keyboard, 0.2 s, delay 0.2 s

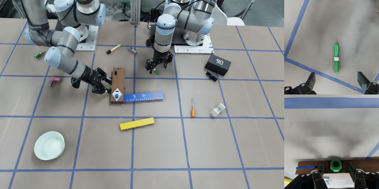R -135 779 500, 67 74 1, -2 0 100, 55. L 121 765 609, 0 100 -1, 90 0 44, 87. Camera 803, 4 86 51, 100 -5 0

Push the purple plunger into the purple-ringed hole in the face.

L> x1
